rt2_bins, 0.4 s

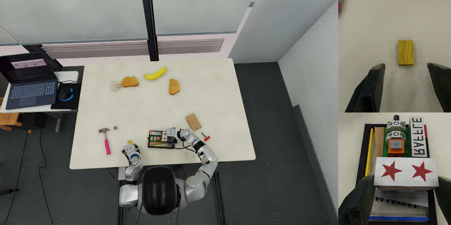R 294 -32 53, 8 76 -64, 99 -12 -1, 62. L 245 194 43, 68 34 -64, 45 -89 0, 48. Camera 68 -35 1104, 35 -2 -94, -7 -100 0

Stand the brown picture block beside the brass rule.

0 129 129 126 129 129 128 101 128 128 128 128 128 129 106
